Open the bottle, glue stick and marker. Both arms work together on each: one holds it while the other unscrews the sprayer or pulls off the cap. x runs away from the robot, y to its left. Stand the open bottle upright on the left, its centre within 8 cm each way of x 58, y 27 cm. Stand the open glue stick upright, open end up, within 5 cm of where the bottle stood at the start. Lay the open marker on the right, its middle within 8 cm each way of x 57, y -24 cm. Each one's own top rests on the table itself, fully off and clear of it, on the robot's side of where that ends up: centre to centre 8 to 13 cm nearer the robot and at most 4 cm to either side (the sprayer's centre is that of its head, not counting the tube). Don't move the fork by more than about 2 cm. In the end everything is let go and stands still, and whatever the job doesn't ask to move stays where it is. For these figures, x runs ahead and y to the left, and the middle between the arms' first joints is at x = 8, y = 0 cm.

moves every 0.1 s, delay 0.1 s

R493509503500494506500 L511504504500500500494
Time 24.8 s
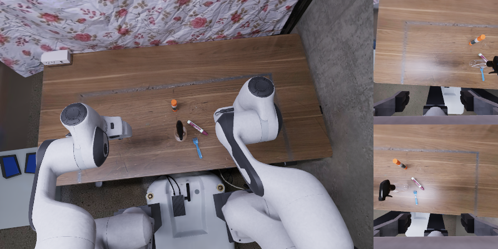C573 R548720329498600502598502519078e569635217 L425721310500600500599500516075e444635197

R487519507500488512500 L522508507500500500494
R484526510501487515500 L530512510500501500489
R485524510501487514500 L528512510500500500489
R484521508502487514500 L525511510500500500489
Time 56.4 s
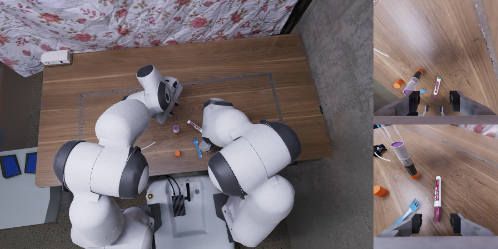C573 R524785333460588525556502583044e538639279 L484765356533592481547501588045e449643274

R505502500499504496500 L500501507499506497500
R503502500499503497500 L501501506499505498500
R500501500 L501501504
L501500501
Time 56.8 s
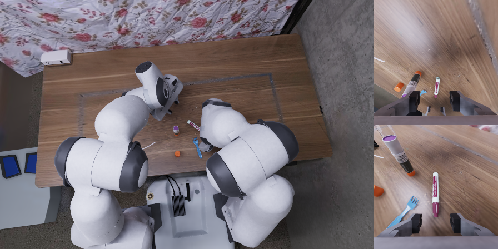C573 R525786333465590526560500580044e537639279 L484766358535591478552500585045e448645277

hold
hold
R497509503500499500495
R495516505500499500495
R494519505500500500493
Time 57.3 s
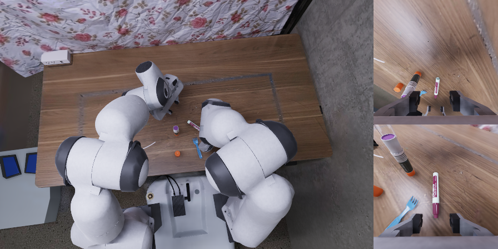C573 R524788334465590526560500580035e535641280 L484766358535591478552500585045e448645277

R496511503
R496505502
R497506502
R497509502
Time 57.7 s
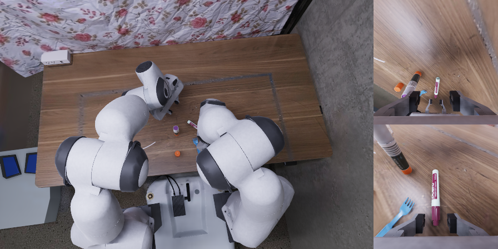C573 R523792335465590526560500580035e530645284 L484765358535591478552500585045e448645277

R497509502
R497507503
R497507503
R497508502
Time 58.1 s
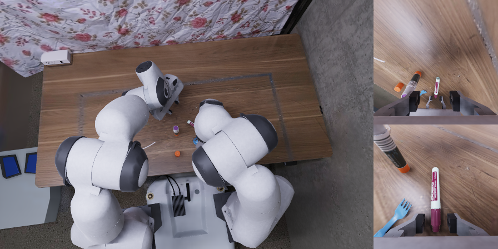C573 R522795336465590526560500580035e528647286 L484765358535591478552500585045e448645277

R498505501
hold
hold
hold
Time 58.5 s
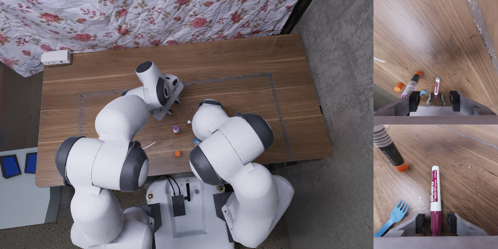C573 R521796336465590526560500580035e527648286 L484765358535591478552500585045e448645277

hold
R500500500501500500494
R500500500501500500494
R500500500500500500489
R500500500500500500489
R500500500500500500489
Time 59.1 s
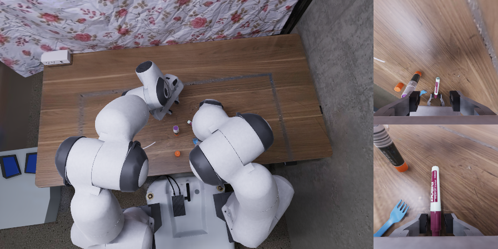C573 R521796336465590526560500580016e527648286 L484765358535591478552500585045e448645277

R500500500500500500491
R500500499500500500494
R500500500500500500494
R505494504500499500494 L514507503
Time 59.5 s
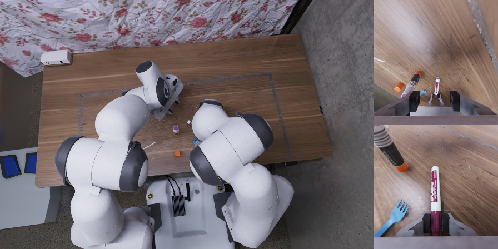C573 R521796336465590526560500580016e528647286 L485765358535591478552501585045e449646279

R510488509500499500504 L527513506
R513484511500499500500 L534518508
R516491513500498500500 L532517509
R518499515499497500500 L529514509
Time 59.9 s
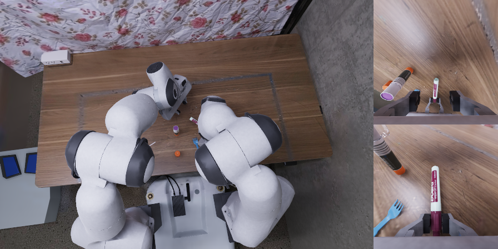C573 R526791340465590526558499581016e532645286 L496771360534591478553501585045e453650282

R520503518 L530514509
R521502519500498500500 L531517508
R519501517500497500500 L531517509
R518501517499497500500 L530515509
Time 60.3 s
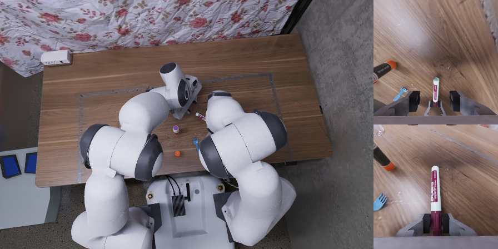C573 R534792347464590525555499583016e534647290 L508777363535591478553501585045e458657287

R519505517499498500500 L529517507
R518508516500498500500 L528520505
R515509514500498500500 L525520505
R509505509 L515513504
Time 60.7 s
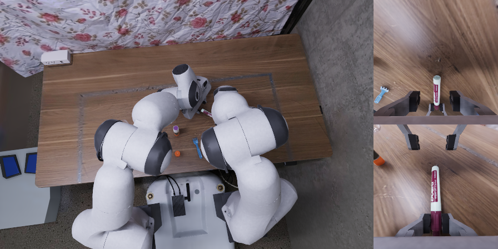C573 R542794354463590524553500585016e536649294 L520785365535591478553501585045e462664291

R503501504 L508512501
L505513498
L507516498
L508514499
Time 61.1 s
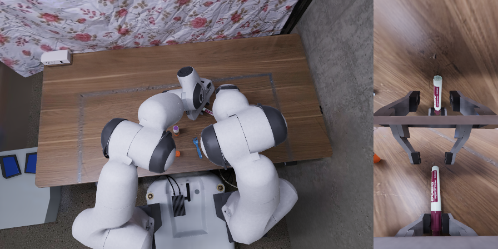C573 R542795354463590523553500585016e536650295 L524790365534591478553501585045e465668294

L505509500
L504507499
L504508499
L505508499
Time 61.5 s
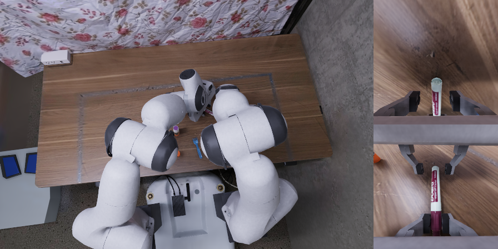C573 R542795354463590523553500585016e536650295 L525793364534591478553501585045e466670295

L504508500
L503506500
L502504500
L501502500
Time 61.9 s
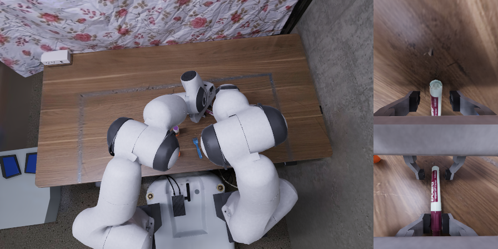C573 R542795354463590523553500585016e536650295 L526795364534591478553501585045e467672295

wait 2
L501501500501499500494
L501501500501500500494
L500501499500500500489
L499500500500500500489
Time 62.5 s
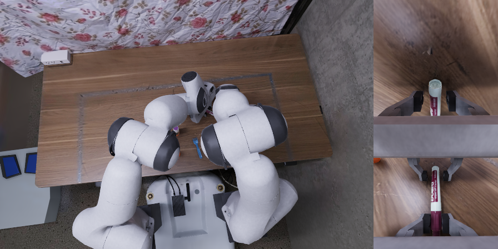C573 R542795354463590523553500585016e536650295 L526795364535591479552500585035e467672295

L499500501500500500494
L500500500500500500490
L500500500500500500489
L500500500500500500491
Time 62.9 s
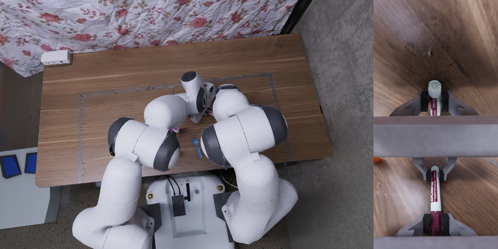C573 R542795354463590523553500585016e536650295 L526795364535591479552500585017e467672295

L500500499500500500491
L500500499500500500494
L500500499500500500504
R506499497 L500499499
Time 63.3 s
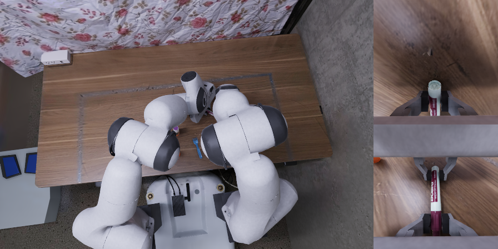C573 R542795354463590523553500585016e536649295 L526795364535591479552500585017e467672295

R512498493 L500498499
R520497488 L500497500
R526497485 L497497502
R511499476 L492500504
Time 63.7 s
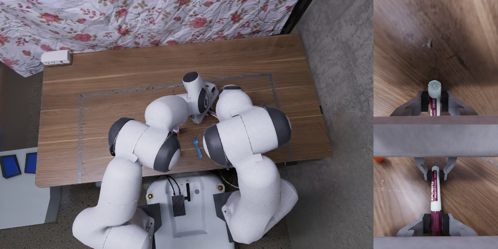C573 R548794351463590523553500585016e537648294 L527794364535591479552500585016e467672295

R487499474 L495501502
R474499476
R482500480 L503501501
R490499486 L499502502
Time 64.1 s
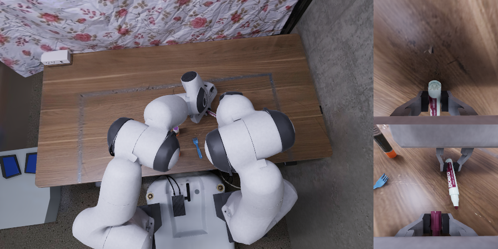C573 R542793342463590523552500585016e538645290 L527794364535591479552500585016e467672295

R492499488 L498503501
R491500489 L499503501
R492500491 L500502501
R496500495
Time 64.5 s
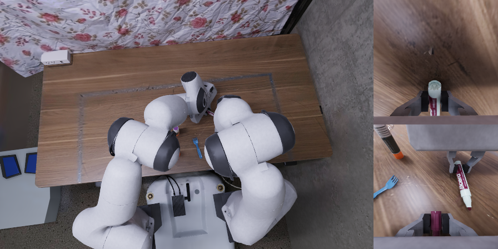C573 R539793337463590523553500585016e537644289 L526795364535591479552500585016e467672295

R498502497
R498505497 L500502501
R497508495 L500503501
R496508495 L500503501
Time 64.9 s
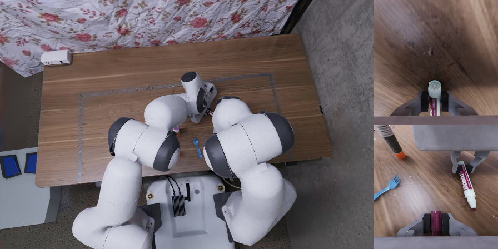C573 R538795336463590523553500585016e536645289 L526796364535591479552500585016e467672295

R497507497
R498504499
R499502499
hold
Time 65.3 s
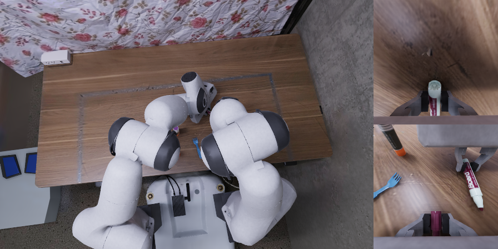C573 R538796335463590523553500585016e535646289 L526796364535591479552500585016e467673295

hold
R500501499500499500521 L500500500500500500521
R500501499500499500521 L500500500500500500521
R500501499500500500515 L500500500500500500515
